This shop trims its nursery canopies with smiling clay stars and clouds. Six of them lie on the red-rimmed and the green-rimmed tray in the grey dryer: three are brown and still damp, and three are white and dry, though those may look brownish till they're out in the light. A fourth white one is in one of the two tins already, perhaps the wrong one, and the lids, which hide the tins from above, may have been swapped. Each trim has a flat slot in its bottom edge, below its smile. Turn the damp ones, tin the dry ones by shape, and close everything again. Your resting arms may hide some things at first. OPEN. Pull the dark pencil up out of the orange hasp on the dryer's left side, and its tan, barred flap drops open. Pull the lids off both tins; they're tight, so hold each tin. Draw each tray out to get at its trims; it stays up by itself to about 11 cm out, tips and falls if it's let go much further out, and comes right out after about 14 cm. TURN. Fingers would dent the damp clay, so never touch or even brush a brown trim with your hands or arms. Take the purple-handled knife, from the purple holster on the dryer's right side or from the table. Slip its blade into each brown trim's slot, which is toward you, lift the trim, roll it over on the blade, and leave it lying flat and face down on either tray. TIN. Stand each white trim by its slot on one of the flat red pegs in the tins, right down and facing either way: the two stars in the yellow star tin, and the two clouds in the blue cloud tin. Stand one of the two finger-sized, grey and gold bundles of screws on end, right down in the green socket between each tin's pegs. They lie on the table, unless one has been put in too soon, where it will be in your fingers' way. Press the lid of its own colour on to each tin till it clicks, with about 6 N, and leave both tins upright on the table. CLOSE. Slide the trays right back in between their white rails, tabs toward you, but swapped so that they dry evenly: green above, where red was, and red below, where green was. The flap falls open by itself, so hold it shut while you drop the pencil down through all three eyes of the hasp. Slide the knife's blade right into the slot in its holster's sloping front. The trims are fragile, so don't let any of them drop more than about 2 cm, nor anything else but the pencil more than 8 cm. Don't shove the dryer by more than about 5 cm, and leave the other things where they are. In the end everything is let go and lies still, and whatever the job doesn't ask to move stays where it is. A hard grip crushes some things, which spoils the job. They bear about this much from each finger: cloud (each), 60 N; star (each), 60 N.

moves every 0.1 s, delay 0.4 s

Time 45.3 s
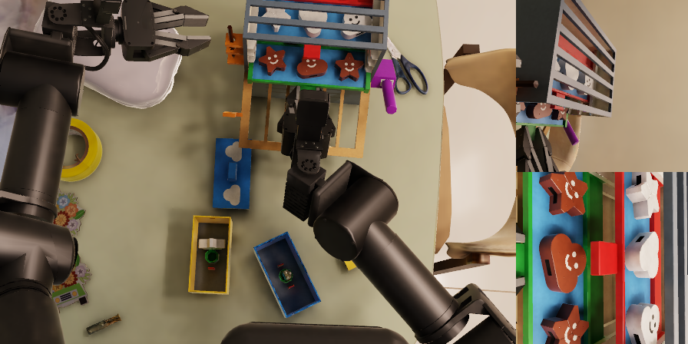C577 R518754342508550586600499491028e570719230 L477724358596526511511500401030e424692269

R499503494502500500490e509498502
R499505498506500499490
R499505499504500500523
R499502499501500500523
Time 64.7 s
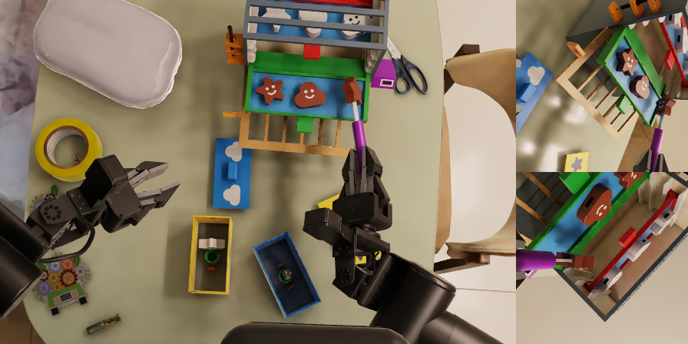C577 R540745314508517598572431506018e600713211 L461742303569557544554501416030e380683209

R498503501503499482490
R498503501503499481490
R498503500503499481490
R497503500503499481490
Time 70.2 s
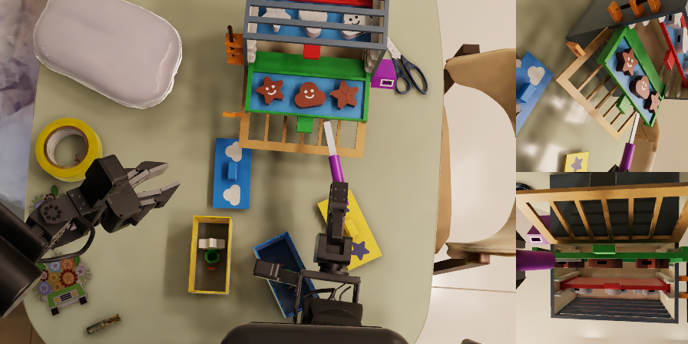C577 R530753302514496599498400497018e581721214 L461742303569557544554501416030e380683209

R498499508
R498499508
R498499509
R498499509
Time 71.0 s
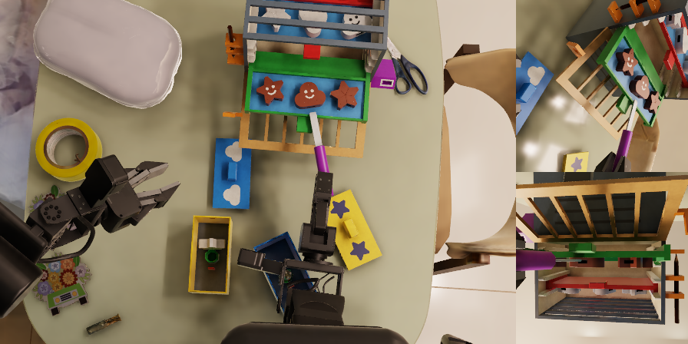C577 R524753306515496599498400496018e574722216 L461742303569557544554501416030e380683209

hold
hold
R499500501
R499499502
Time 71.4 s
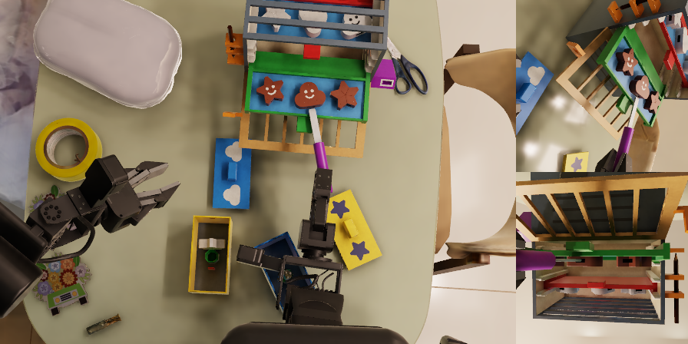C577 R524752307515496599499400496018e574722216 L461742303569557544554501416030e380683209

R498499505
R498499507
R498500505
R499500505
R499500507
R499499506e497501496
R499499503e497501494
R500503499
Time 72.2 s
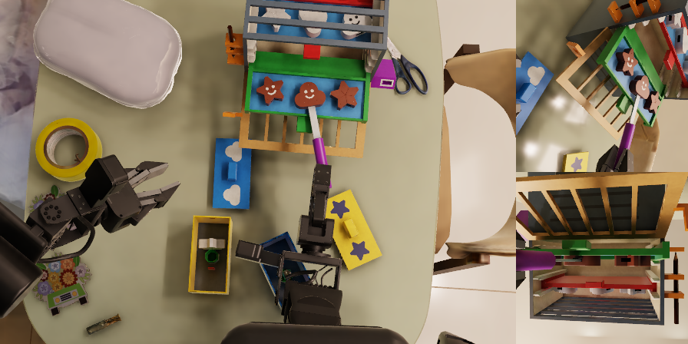C577 R524752309515496599498400496018e573722217 L461742303569557544554501416030e380683209

hold
hold
hold
hold
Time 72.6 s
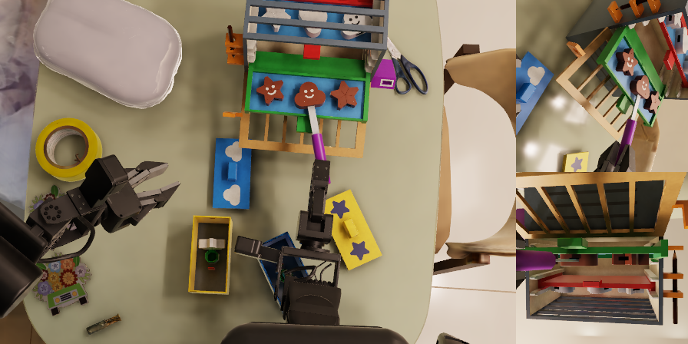C577 R523752310514495599498400496018e572722216 L461742303569557544554501416030e380683209

hold
hold
R500500505
R499499509
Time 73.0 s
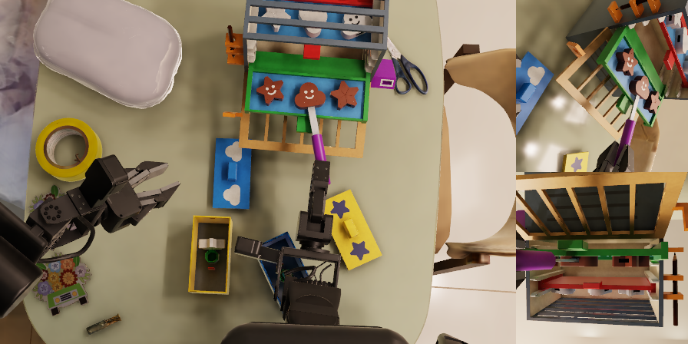C577 R523752310515496599498400496018e572722216 L461742303569557544554501416030e380683209

R498499512
R497499513500501500490
R499495508499501504490
R500491502499500507490
R500491499498499513490
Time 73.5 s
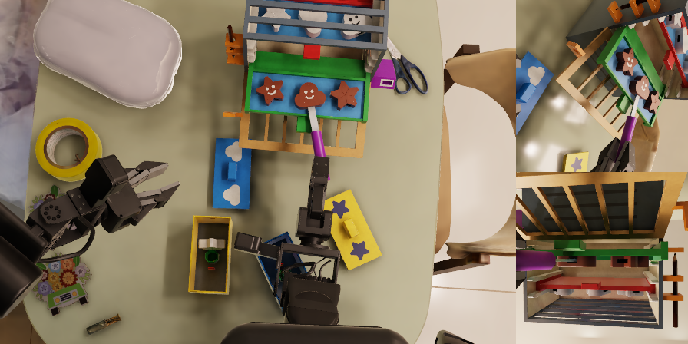C577 R523752313514496599498400496018e571722217 L461742303569557544554501416030e380683209

R501495498497499518490e507502481
R502495499498500520490e506502479
R503497498497501519490
R503496498497500519490
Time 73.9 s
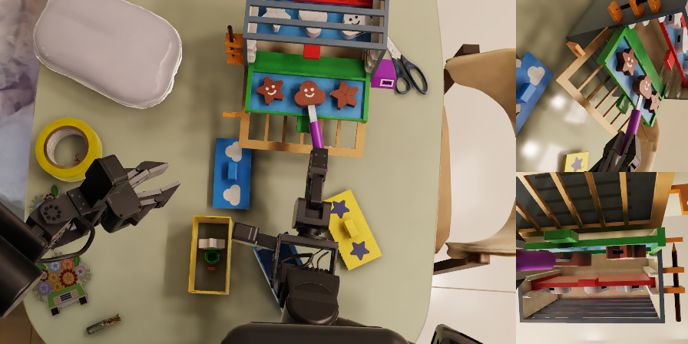C577 R522750315515498599506400497018e571722218 L461742303569557544554501416030e380683209

R502494499498500519490
R503495499498500519490
R502495499497500519490
R503496499497500519490
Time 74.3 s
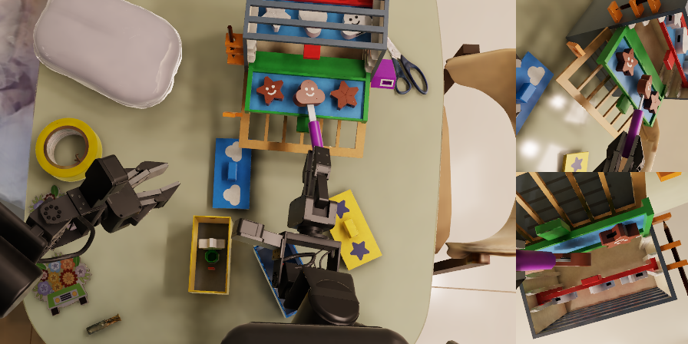C577 R522748315513506599533405501018e574723212 L461742303569557544554501416030e380683209

R502496499498500519490
R502497499498500519490
R502497499497500519490
R502498500497500519490e507498492
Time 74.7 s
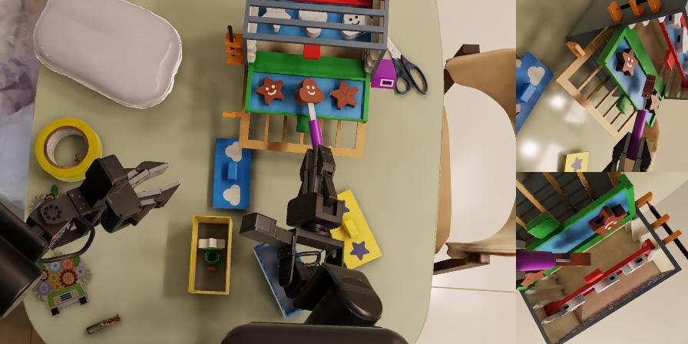C577 R522747315510513599557418505018e576723206 L461742303569557544554501416030e380683209

R502498500498501519490e507498494
R502498501499501518490
R502498500498500518490
R502500500497500519490
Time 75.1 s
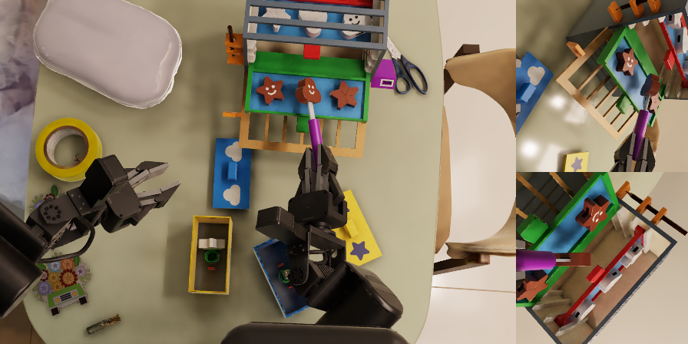C577 R521746315505519598578438508018e577722201 L461742303569557544554501416030e380683209

R502499500498500519490
R501500500498500519490
R501501499498500519490
R501501500498500519490e504499495
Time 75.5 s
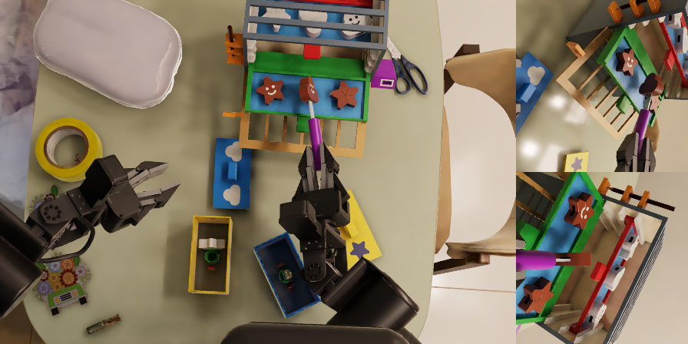C577 R521745315499522597592461510018e578722198 L461742303569557544554501416030e380683209

R502502500497500518490e505499497
R502501501498500518490
R501500500498500519490
R501502499497500519490
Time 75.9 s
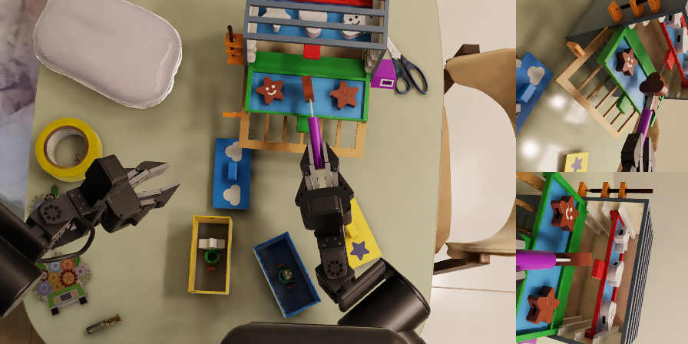C577 R521745315492524597599489511018e578721194 L461742303569557544554501416030e380683209

R502501500498500518490
R501501500498501518490e502499499
R501502500498501519490e504499501
R499501500498499518490
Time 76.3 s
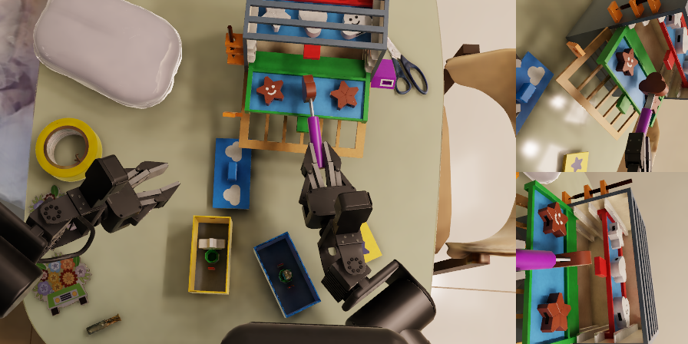C577 R521745316484523596598517512018e578721192 L461742303569557544554501416030e380683209

R499500500498499518490
R501500500498500519490
R501502500498500519490
R501504500498500519490e501500501
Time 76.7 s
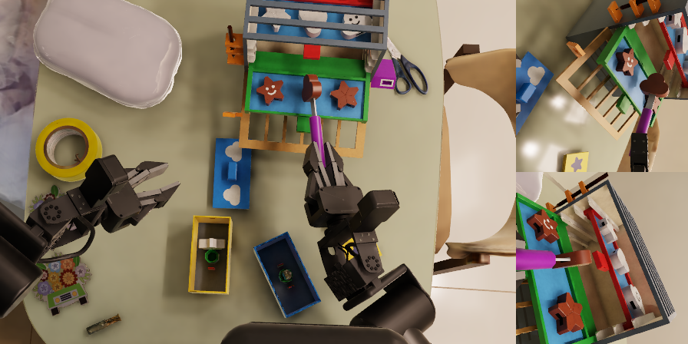C577 R521745316479521595590543511018e578721191 L461742303569557544554501416030e380683209

R501504500498500519490e503500503
R498504500498499518490
R498503501499499518490
R500504501499500519490
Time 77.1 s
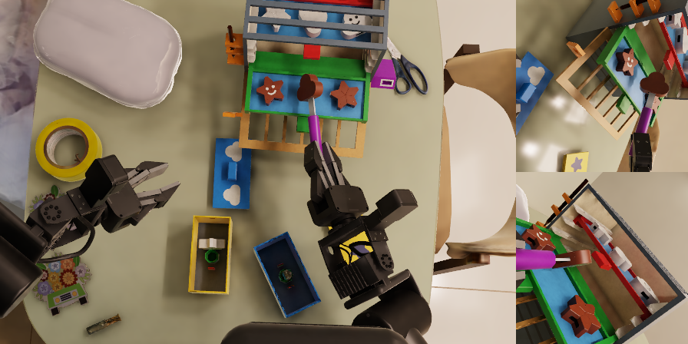C577 R521745316473516595574566510018e576721189 L461742303569557544554501416030e380683209

R502505500498500519490e502500503
R501505500498500519490e505500505
R499504500498499518490
R498504500498499518490
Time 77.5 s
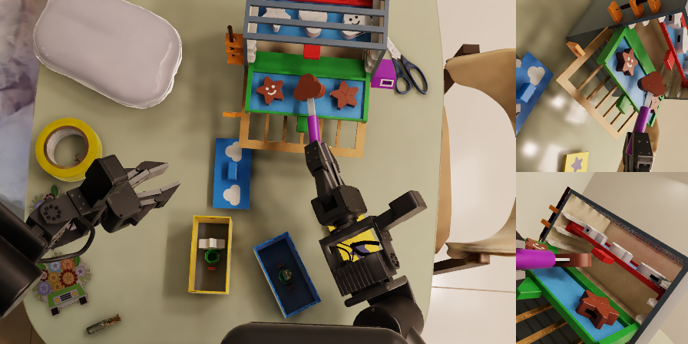C577 R520746317468510594553584509018e575721190 L461742303569557544554501416030e380683209

R499504501499499518490
R500506501499499519490
R501505501498499519490e504501508
R501502501499500510490e506500507
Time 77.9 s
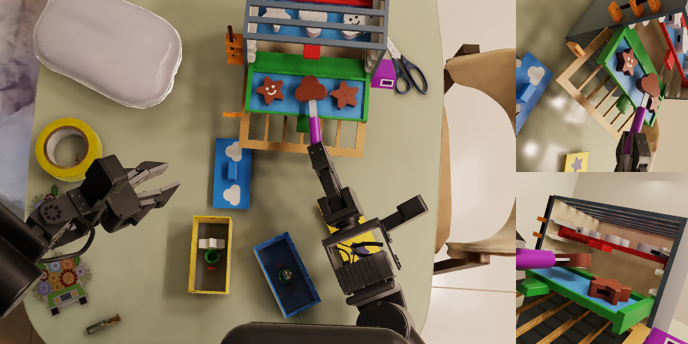C577 R521748317466503594527596507018e575721191 L461742303569557544554501416030e380683209

hold
R497499499
R499500500
hold
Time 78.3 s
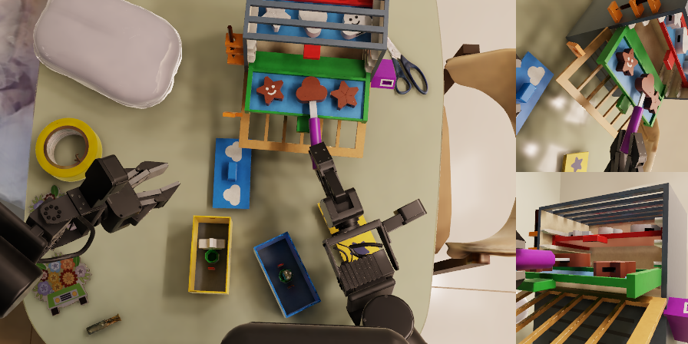C577 R521750317465496594502600505018e574722192 L461742303569557544554501416030e380683209

R499502499499499500490
R499504499497500500490
R499505499497500500490
R499504499498500501490e506499504
R499503499e507499504
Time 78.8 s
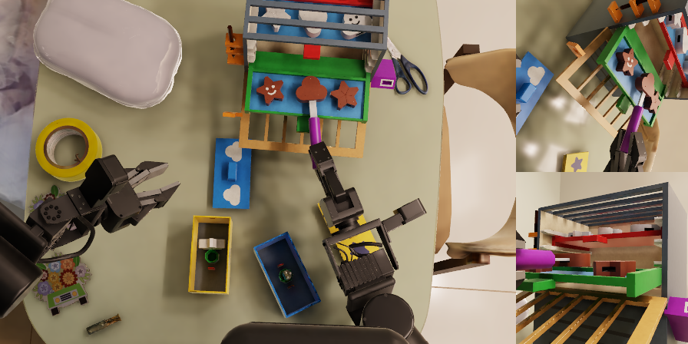C577 R521750317465496593502600505018e575722193 L461742303569557544554501416030e380683209

R499502500
R499502495
R500502491
R501502489
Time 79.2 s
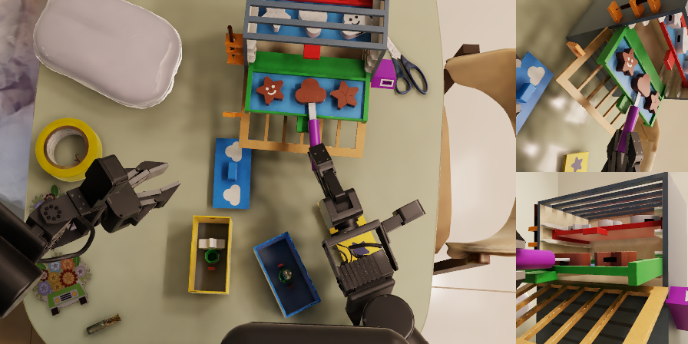C577 R521752317465499594501600502018e576722193 L461742303569557544554501416030e380683209

R501502489
R501503484
R501503481e509496491
R501503482501500500490e510496492
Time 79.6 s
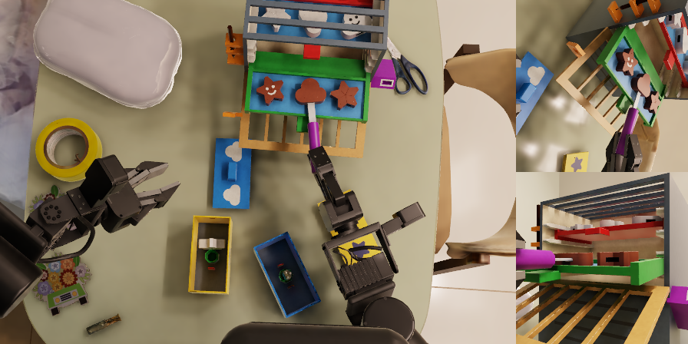C577 R521752315465499594501600502018e578721193 L461742303569557544554501416030e380683209

R500503485
R499502488
R500501490
R500500491
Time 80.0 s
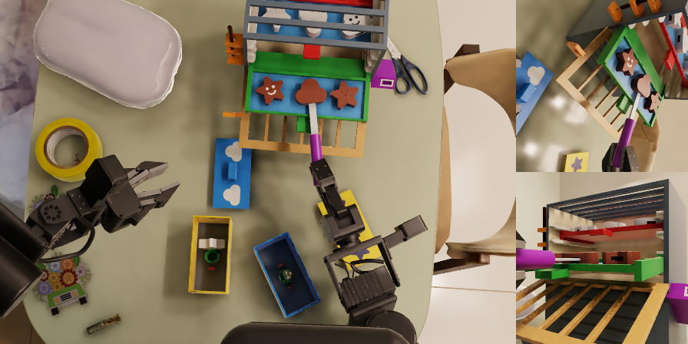C577 R522752309465498594501600502018e580720189 L461742303569557544554501416030e380683209

R500501491
R500500491501500500490
R500500493
R500500496
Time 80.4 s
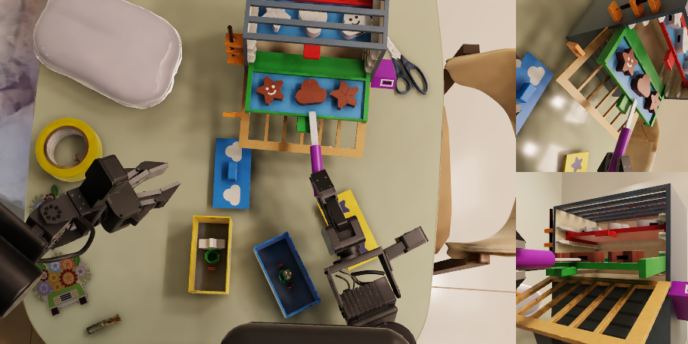C577 R522753305465498594501600503018e581719187 L461742303569557544554501416030e380683209

hold
hold
hold
hold
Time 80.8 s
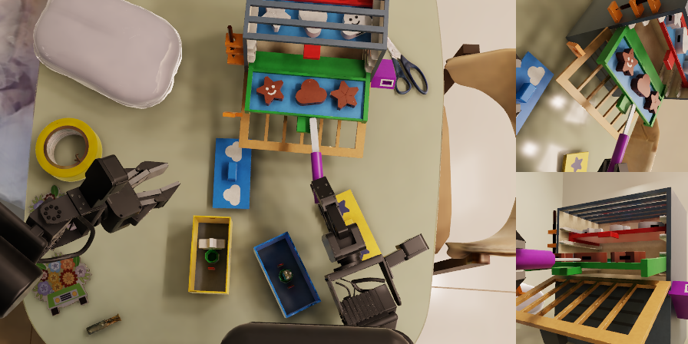C577 R522753303465497594501600503018e582719185 L461742303569557544554501416030e380683209

R493500503500493500490
R487500506500486499490
R487499512501485498490
R489499512501487498490
R491499510500490499490
R495499510500495499490
R496500509
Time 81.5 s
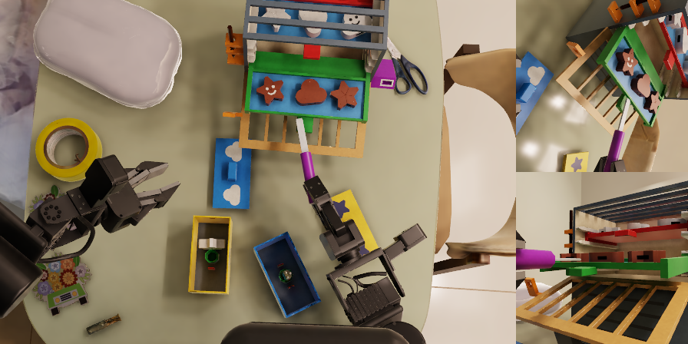C577 R518753303453497588501600504018e585718189 L461742303569557544554501416030e380683209

R496500508
R496500508500499500490
R496500508
R497500508
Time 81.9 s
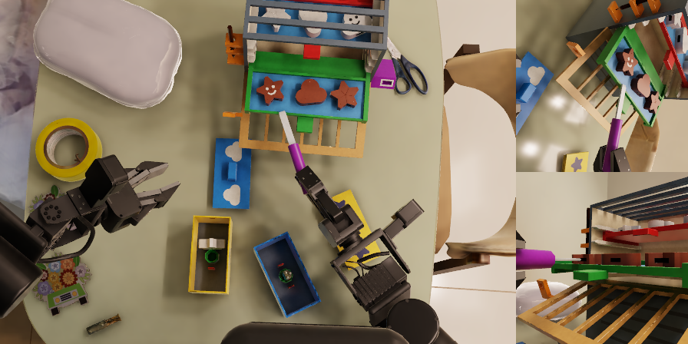C577 R515753307444498583502600504018e589718196 L461742303569557544554501416030e380683209

R497500505499499501490
R499500503
hold
hold
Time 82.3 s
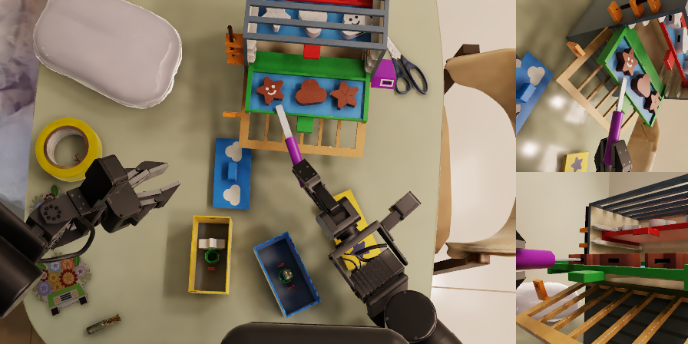C577 R514752310443498582503600505018e588719198 L461742303569557544554501416030e380683209

hold
hold
hold
hold
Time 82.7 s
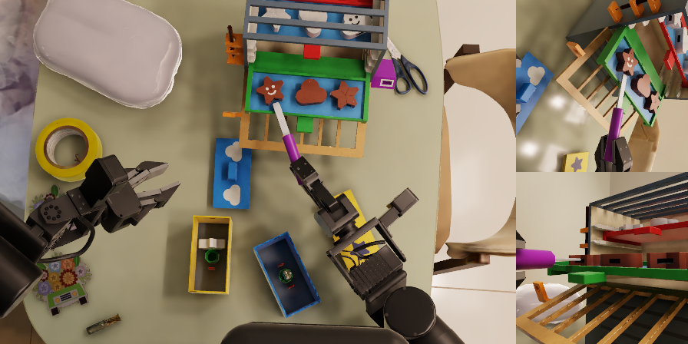C577 R513752311442498582502600504018e588719199 L461742303569557544554501416030e380683209

R500500502
R501500503
R499499505
R498499506
R498499505
R498499505
R497499506
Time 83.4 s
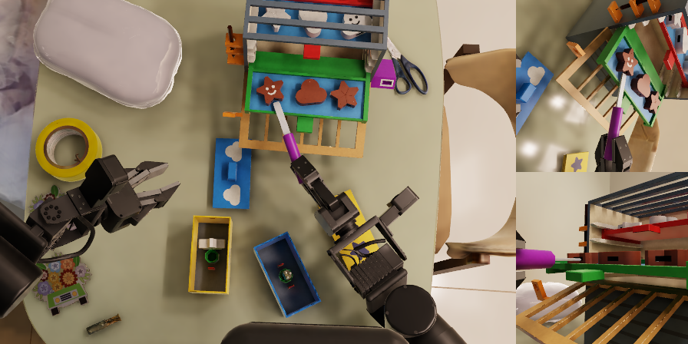C577 R513753311442498582502600504018e588719200 L461742303569557544554501416030e380683209

R498499504
R498499501
hold
hold
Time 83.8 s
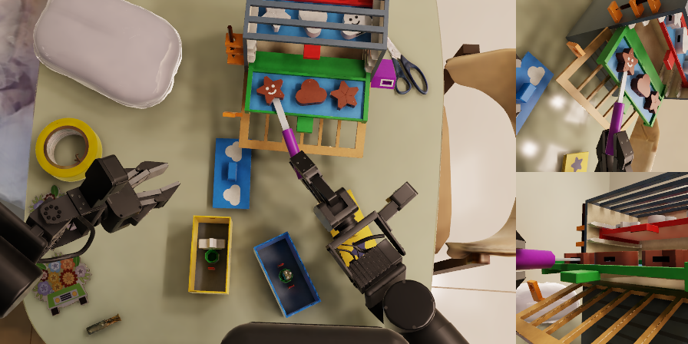C577 R513752314442498582502600504018e587719201 L461742303569557544554501416030e380683209

hold
R498500504501498500490
R498499508
R499498512500498500490
R497499511500497500490
R499495507502499496490
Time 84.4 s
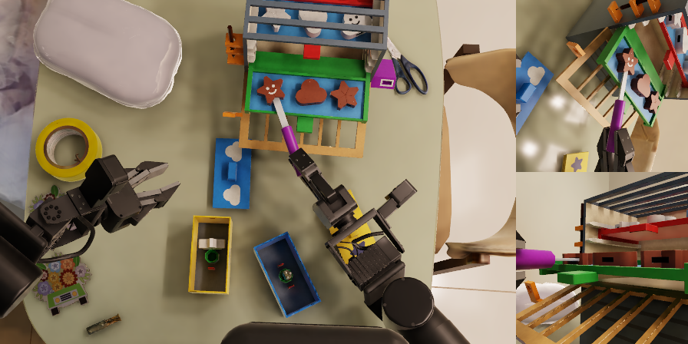C577 R512752314442498581502600504018e587720202 L461742303569557544554501416030e380683209

R499490502503500493490
R499490498505500488490
R500493498507500484490
R499494498507500483490
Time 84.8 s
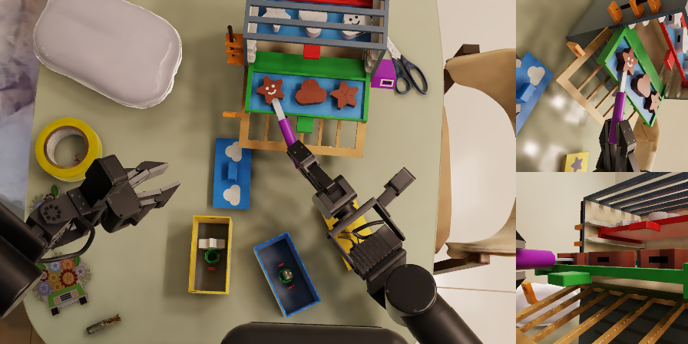C577 R512752318439498580503600505018e587720206 L461742303569557544554501416030e380683209

R498494498507500483490
R499493499507501483490
R499493500507501483490
R498492499508500483490
